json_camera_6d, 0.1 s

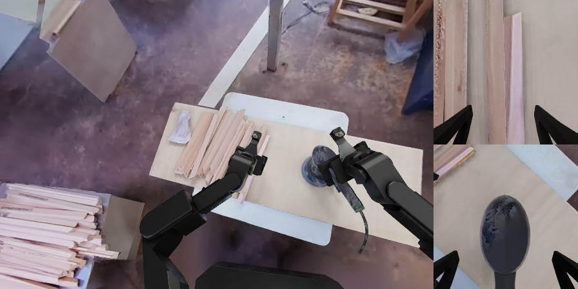R 349 50 755, -4 -3 100, 89 -46 2, 99. L 131 51 939, 33 -6 94, 89 36 -29, 65. Base. Camera 952, -15 -34 -93
{"right": {"position": [0.349, 0.050, 0.755], "rotation": [-0.461, -0.886, -0.049, 0.886, -0.463, 0.024], "gripper": 0.099}, "left": {"position": [0.131, 0.051, 0.939], "rotation": [0.320, -0.932, -0.173, 0.889, 0.358, -0.285], "gripper": 0.065}, "base": [0.000, 0.000, 0.000]}

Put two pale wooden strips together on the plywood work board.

{"right": {"position": [0.349, 0.050, 0.755], "rotation": [-0.463, -0.885, -0.049, 0.885, -0.465, 0.024], "gripper": 0.099}, "left": {"position": [0.131, 0.053, 0.940], "rotation": [0.321, -0.932, -0.170, 0.888, 0.358, -0.287], "gripper": 0.065}, "base": [0.000, 0.000, 0.001]}
